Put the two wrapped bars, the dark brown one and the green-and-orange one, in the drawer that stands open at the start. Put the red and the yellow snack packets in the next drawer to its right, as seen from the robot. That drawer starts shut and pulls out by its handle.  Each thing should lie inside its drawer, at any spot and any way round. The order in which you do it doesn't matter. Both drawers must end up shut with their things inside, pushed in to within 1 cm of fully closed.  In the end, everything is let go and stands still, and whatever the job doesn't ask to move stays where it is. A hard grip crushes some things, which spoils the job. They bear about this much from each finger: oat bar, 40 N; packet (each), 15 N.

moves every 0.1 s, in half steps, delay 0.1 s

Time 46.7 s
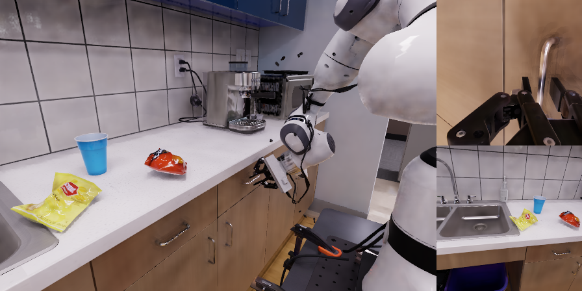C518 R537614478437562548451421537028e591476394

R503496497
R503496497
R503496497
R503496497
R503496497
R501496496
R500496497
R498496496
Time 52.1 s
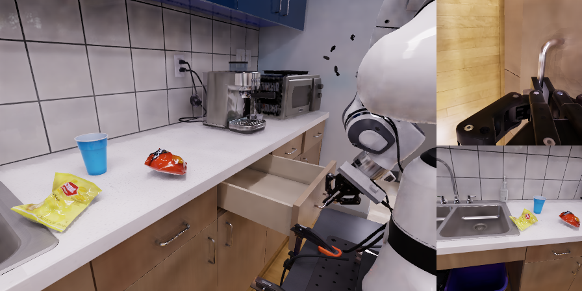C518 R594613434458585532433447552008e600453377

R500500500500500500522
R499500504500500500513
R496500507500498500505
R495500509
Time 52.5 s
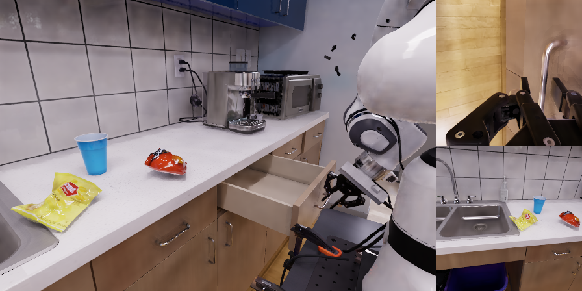C518 R595613433458585532433447552030e600453377

R495500509
R495502509
R495502509
R495502509
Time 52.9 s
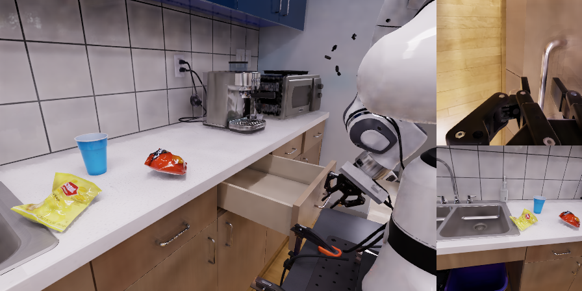C518 R595613433458585532432447552030e600452377

R495502509
R496502507
R497504503
R499504501
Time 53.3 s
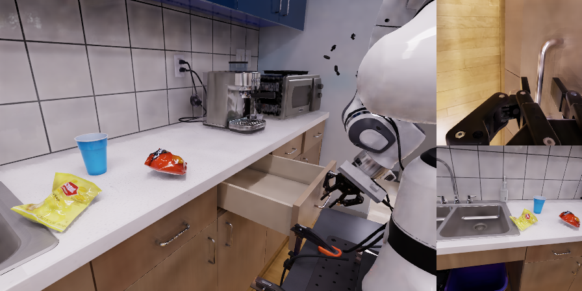C518 R594613434458585532432447551030e600453377

R500504500
R500504500
R500504500
R500504500
R500504500
R500504500
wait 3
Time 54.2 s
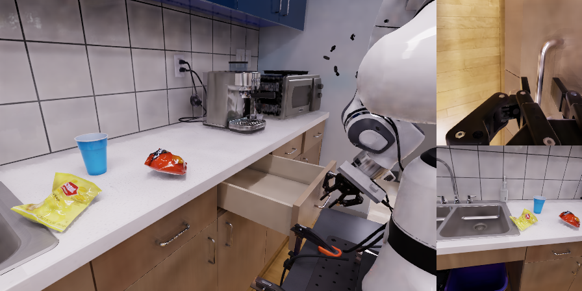C518 R594613434458585531432447552030e600452377

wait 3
R514476491
R526452480
R537414474503496497500
R542378465504492496500
R528342466513468485500
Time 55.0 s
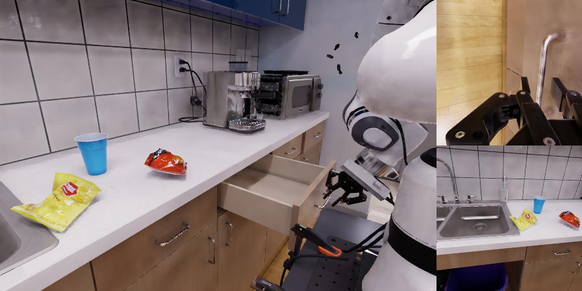C518 R599608434459586531430449550030e599448373

R511320467520446475500
R488322468525432469500
R470332468526424464500
R430348462522420466540
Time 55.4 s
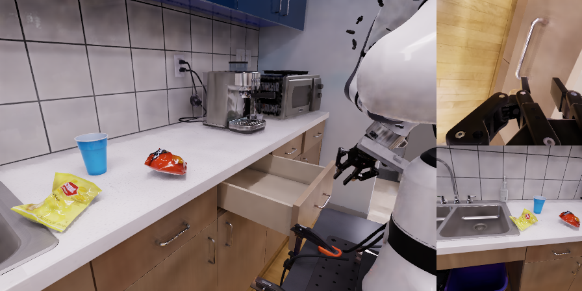C518 R602586434464589529412457522030e591435359

R400360457521420468540
R363388453517420472540
R338412450515420474540
R327438451513416474537
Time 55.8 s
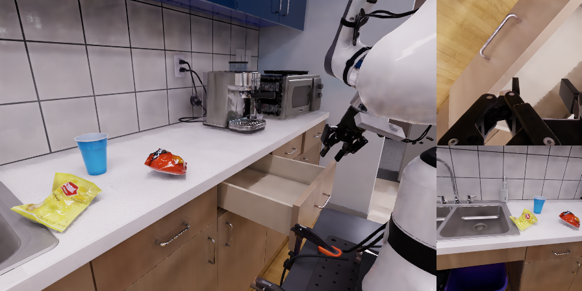C518 R584569433467592523406471482058e581427343

R327454454512414471529
R337464458512412468520
R343470463512412468511
R351472467512412468500
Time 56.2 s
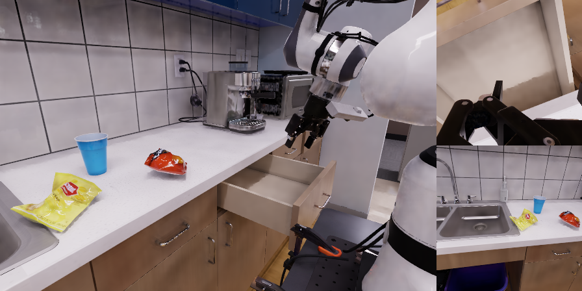C518 R556563430472595514421486440087e573424335

R355472471512412471500
R355470476512412471500
R353470482512412471500
R349468484510412471500
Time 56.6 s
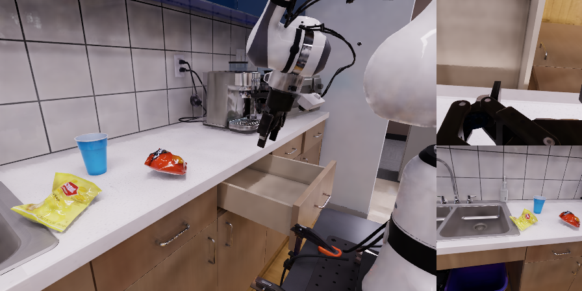C518 R532559427482598511456502410087e569424332

R342472483507414471500
R338476485505418473500
R335482485503422473500
R337492482506436476500
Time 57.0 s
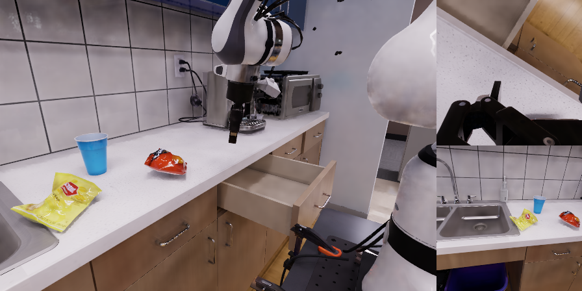C518 R506553424491599512500512401087e565425334

R340498479509448478500
R371504480519470485500
R400508484528486490500
R426510488534498492500
